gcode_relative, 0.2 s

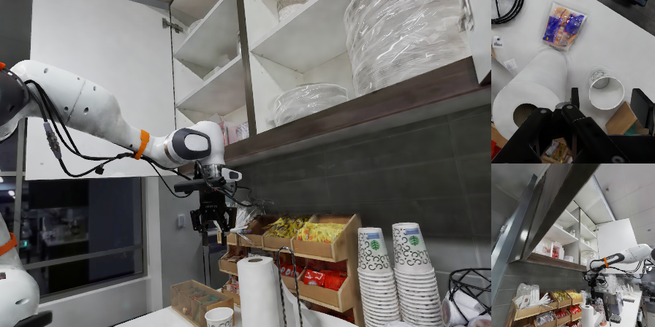R 443 -28 341, -2 0 -100, -43 90 0, 56. Camera 15 -633 447, 68 72 15, 73 -68 -9

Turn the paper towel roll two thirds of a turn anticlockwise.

G91 G1 X13.0 Y-12.9 Z-1.5 A1.2 B-1.2 C1.4 S56.3
